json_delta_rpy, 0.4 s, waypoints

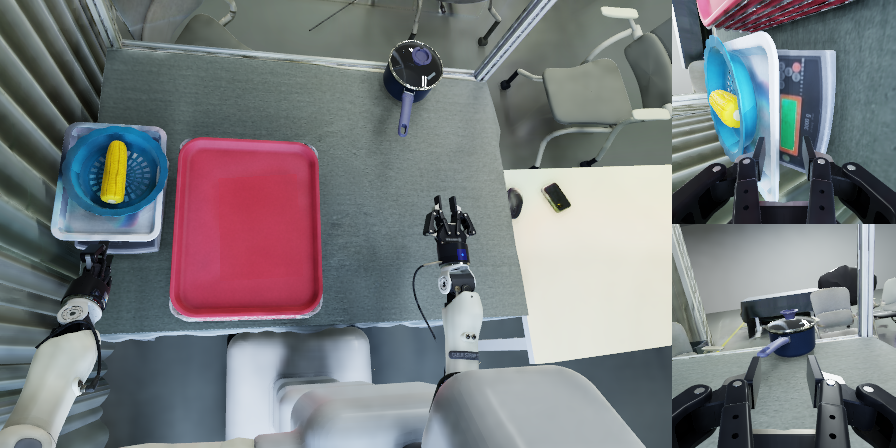R 497 -288 182, 100 1 -1, 1 -99 -14, 40. L 388 506 116, 80 -2 -60, -60 0 -80, 40. Camera 151 201 1140, 28 -20 -94, -5 -98 19

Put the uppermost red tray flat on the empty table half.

{"right": {"position": {"x": -0.1, "y": 0.0, "z": 0.3}, "rotation": {"roll": -0.1, "pitch": 0.0, "yaw": 0.0}}, "left": {"position": {"x": 0.0, "y": 2.1, "z": 40.6}, "rotation": {"roll": 0.3, "pitch": 0.0, "yaw": 0.1}, "grip": 0.46}}
